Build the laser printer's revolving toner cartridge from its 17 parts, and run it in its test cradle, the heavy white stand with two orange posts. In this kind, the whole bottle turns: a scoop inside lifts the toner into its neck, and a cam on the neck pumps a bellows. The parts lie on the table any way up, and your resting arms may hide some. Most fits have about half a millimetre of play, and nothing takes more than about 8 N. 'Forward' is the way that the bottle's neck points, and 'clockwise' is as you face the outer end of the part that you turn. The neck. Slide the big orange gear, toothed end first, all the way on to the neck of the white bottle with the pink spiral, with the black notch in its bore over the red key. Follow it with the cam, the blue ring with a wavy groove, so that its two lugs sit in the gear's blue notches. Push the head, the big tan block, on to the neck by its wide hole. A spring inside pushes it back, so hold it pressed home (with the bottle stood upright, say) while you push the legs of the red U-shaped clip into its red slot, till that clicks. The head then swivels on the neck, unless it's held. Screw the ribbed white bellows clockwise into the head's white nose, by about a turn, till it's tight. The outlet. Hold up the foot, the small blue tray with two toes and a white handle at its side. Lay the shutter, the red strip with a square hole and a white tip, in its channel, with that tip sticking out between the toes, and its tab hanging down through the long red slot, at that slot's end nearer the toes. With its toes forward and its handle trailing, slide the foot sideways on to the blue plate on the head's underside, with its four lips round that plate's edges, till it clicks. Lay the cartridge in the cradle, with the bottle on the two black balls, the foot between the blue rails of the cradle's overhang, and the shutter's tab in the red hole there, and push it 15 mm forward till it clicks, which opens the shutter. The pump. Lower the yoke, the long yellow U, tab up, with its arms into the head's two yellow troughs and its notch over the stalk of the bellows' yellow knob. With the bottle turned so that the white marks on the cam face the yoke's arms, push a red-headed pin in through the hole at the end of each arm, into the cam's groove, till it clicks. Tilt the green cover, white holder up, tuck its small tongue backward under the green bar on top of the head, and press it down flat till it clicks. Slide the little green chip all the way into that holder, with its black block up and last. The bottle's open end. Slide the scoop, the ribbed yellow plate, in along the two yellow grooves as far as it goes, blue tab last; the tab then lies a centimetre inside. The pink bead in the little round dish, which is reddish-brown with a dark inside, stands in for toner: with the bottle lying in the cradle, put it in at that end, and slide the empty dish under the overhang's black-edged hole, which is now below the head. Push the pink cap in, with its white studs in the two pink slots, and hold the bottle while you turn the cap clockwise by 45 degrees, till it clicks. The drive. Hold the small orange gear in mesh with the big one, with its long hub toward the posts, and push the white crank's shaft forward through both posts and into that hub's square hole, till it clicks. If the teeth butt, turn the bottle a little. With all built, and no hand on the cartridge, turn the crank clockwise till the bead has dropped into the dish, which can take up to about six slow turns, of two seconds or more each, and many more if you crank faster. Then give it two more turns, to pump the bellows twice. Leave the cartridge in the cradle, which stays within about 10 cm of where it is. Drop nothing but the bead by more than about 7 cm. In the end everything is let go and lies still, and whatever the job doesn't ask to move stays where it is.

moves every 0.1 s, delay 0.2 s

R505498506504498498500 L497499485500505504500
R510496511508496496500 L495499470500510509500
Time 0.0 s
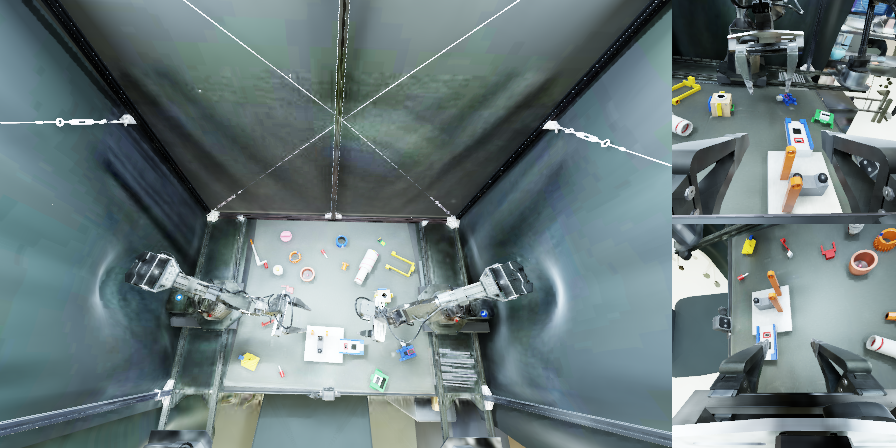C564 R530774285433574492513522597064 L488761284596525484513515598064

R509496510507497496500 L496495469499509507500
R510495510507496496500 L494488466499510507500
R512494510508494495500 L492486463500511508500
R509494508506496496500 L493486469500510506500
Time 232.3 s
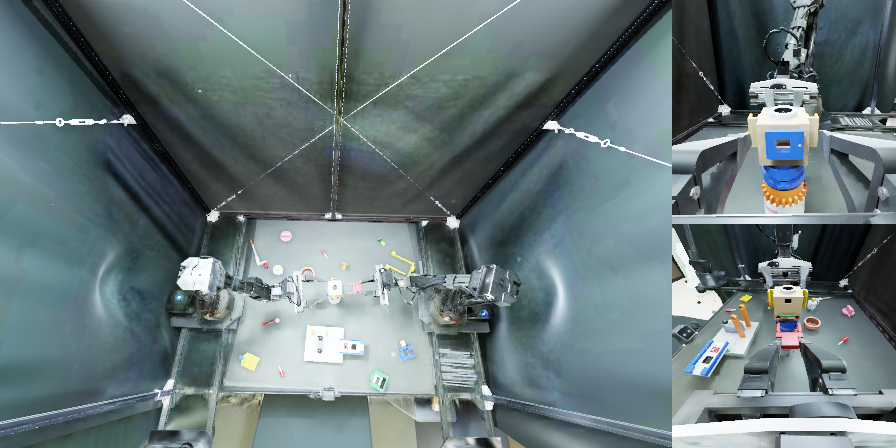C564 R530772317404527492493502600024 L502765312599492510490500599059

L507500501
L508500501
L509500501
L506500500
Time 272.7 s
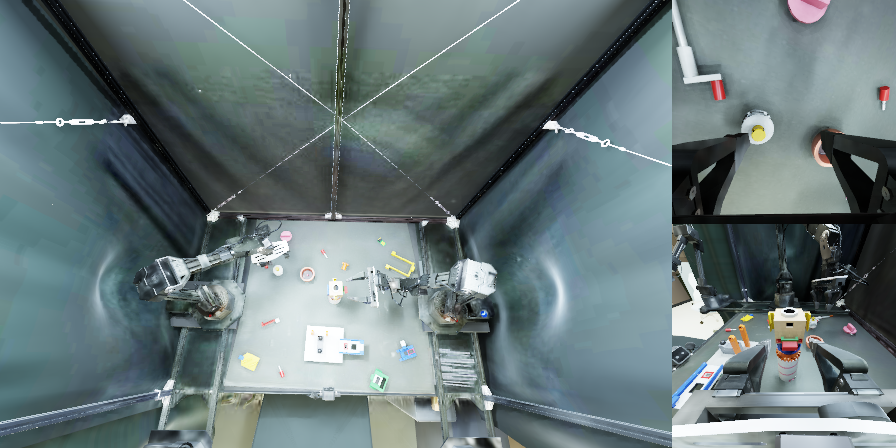C564 R521768315401508493493503600058 L450787346514598511407517466063

R502500499499500503506 L497507493495493507500
R502500499500500502506 L499507495497494506500
R502501499 L500507496498495505500
R502501499500500502500 L499507496498495505500
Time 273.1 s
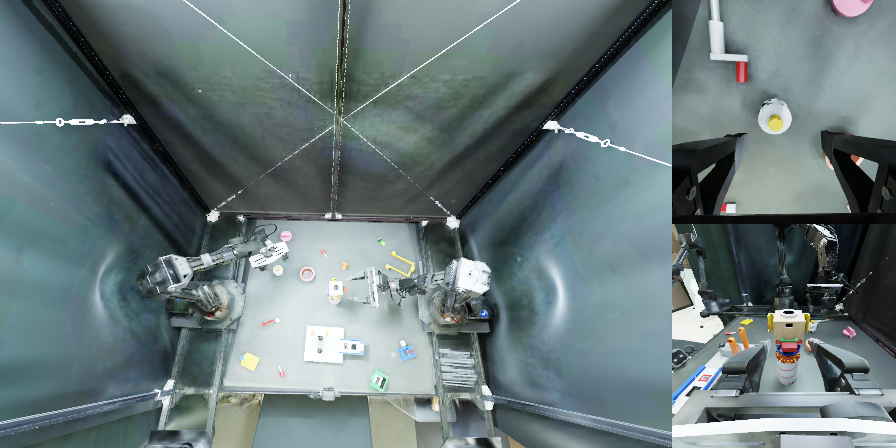C564 R521768315400504493493503600061 L448789342505600505412507454063

R502501498 L498508496498495505500
R502500498 L498508496498495505500
R502500498 L499506497498497504500
R502501498 L500505499499499503500
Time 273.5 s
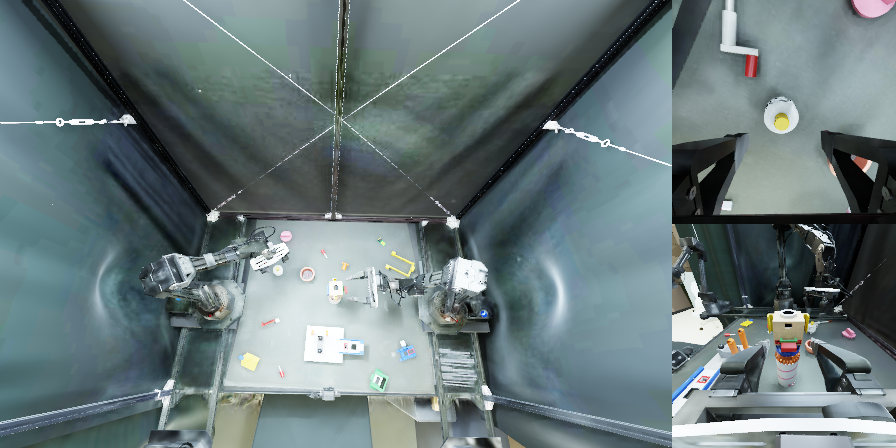C564 R521768316400502494494503600062 L447791341501600503415502447063

R502501498 L500504499
R502500498 L501503499
R502500498 L501502500
R502500498 L500503500
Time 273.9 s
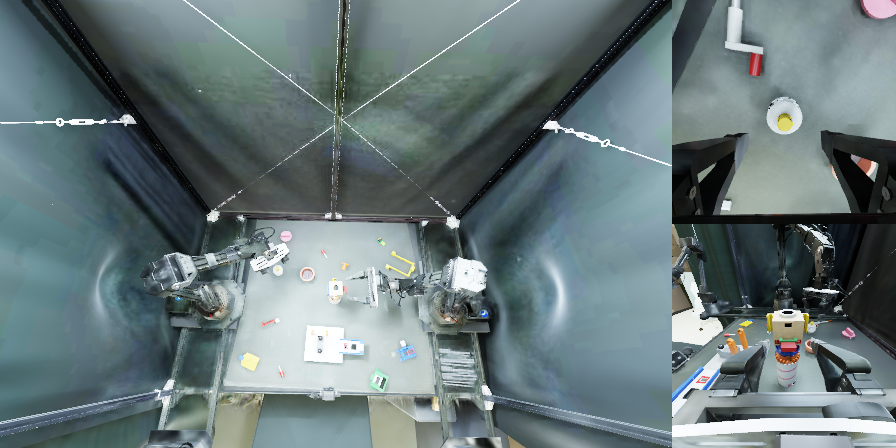C564 R521769316400502494494503600062 L447792340499600502416500446063

R502500498 L500503500
R502500498 L501502500
R502500498 L501502500
R502500498 L500503500
R502500498 L500503500
R502500498 L501502500
R502500498 L501503500
R502500498 L500503500
R502500498 L501502500
R502500498 L501502500
R502500498 L500503500
R502500498 L500503500
R502500498 L501502500
R502500498 L500502500
R502500498 L500503500
R502500498 L501502500
R502500498 L501502500
R502500498 L500503500
R502500498 L500503500
R496500498 L500513501
R491500498500500501500 L500522501
R489499497 L498525500
R486496496 L497523499
R485496496 L497520499
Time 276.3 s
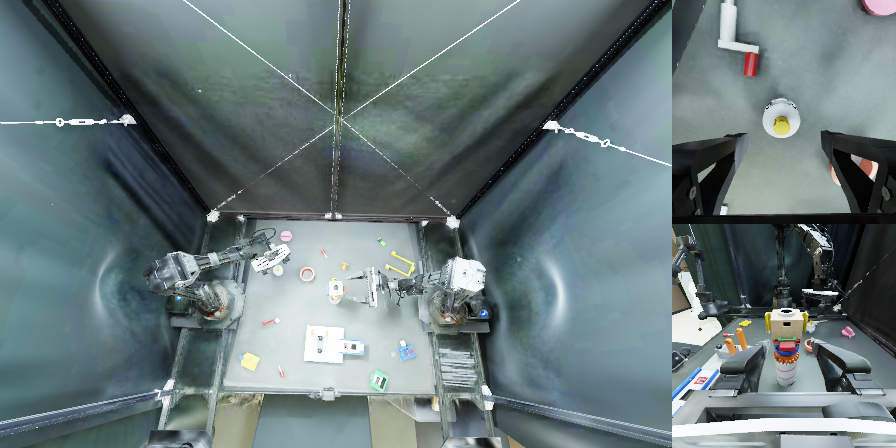C564 R520769316400502495495504600062 L448795341500600503416501446063

R486497497 L497518499
R489497496 L496515499
R490496496 L496513498
R490496496 L496513499
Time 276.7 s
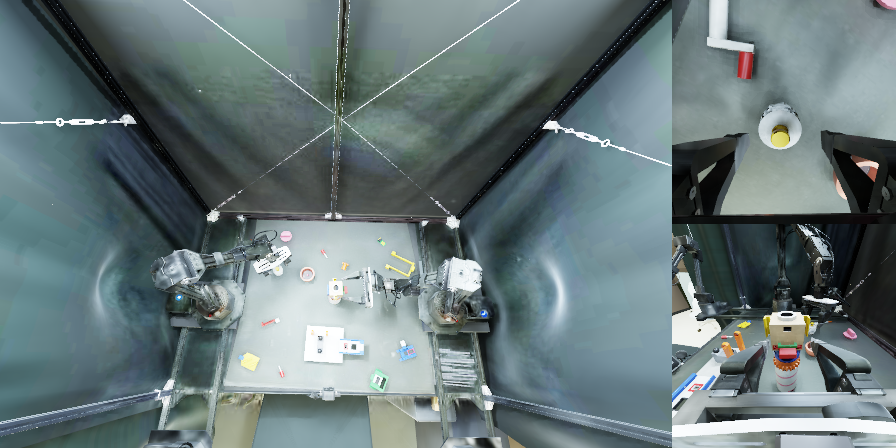C564 R516769316400502495495503600062 L448800341500600503416501446063

R489496495 L496513499
R489496495501499502500 L495514499
R490497495 L496513498
R492495496 L496510499
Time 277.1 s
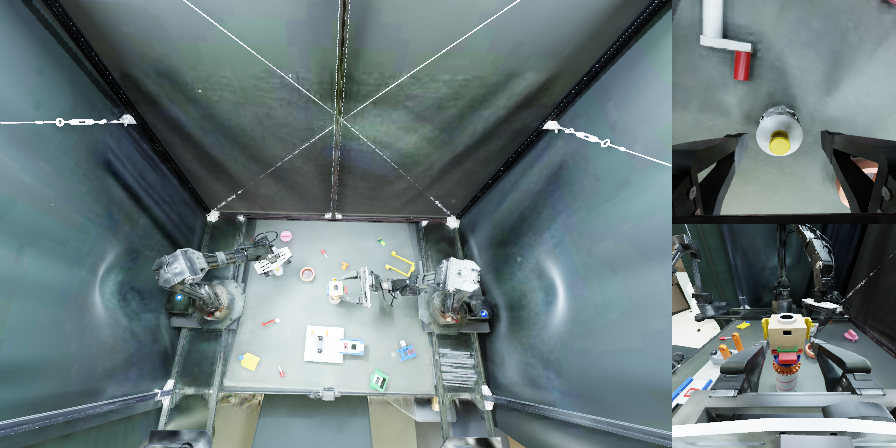C564 R513769316400502495495503600062 L448803341500600503416501446063

R495495497 L496507499
R497496497 L495505498
R497496497 L495505498
R497496497 L495505499
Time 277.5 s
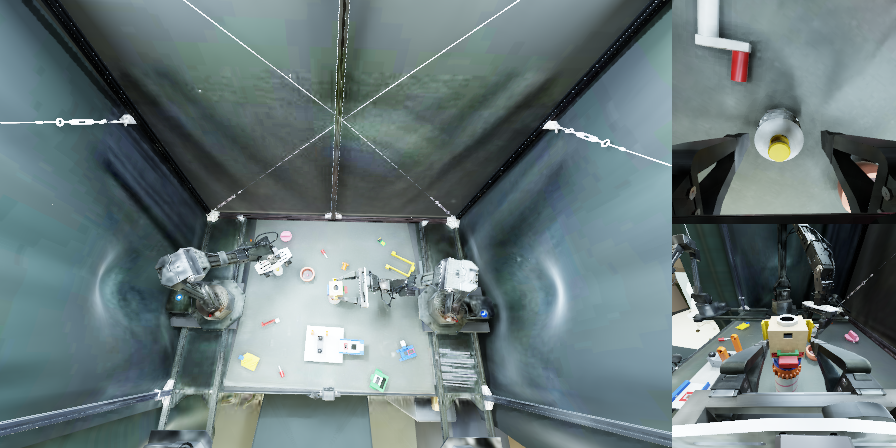C564 R512769316400501495495503600062 L448805341500600503416501446063

R497496497 L495505499
R497496497 L495505499
R497497497 L496504499
R498498497 L496504499
R499498498 L496504499
L497503499
L497503499
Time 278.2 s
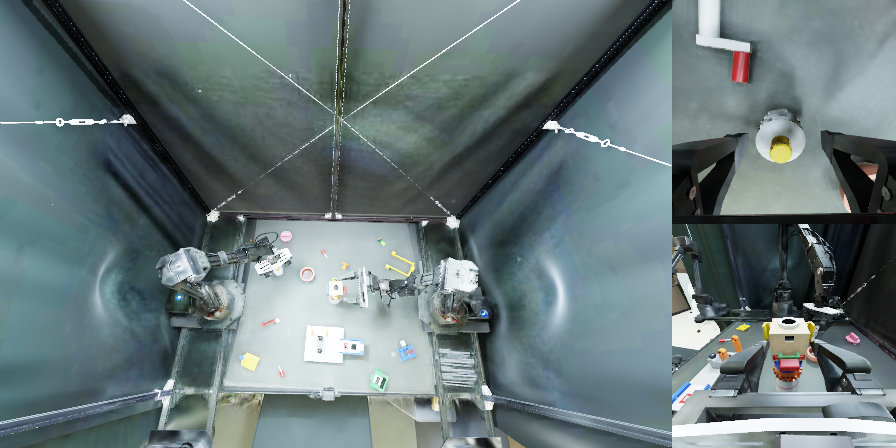C564 R511769315400500495495503600062 L448805341499600503416501446063

L497503499
L497503499
L497503499
L498503500
L498502500
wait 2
